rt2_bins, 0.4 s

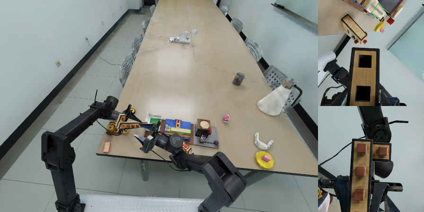R 302 26 240, 35 92 20, 54 -37 76, 57. L 370 40 196, -11 -92 -37, 55 -37 75, 31. Camera -64 -69 820, 67 0 -74, 2 -100 2

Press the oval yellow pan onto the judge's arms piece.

0 162 97 120 121 147 102 89 128 128 128 128 128 128 255
